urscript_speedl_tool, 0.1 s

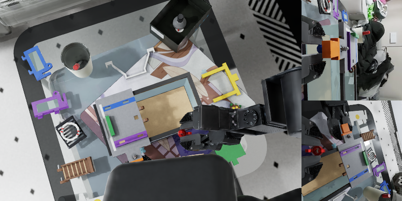R 86 941 121, -59 81 -1, 1 2 100, 19. L -42 1097 59, -33 10 94, 94 1 33, 18. Camera 1174, 0 98 21, 100 0 0

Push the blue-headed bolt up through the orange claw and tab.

speedl(in_tool([0.042, -0.027, 0.066, 0.03, -0.36, -0.57]), a=5) # right
rq_move(255) # right
speedl(in_tool([0.000, 0.000, 0.000, 0.00, 0.00, 0.00]), a=5) # left
rq_move(255) # left
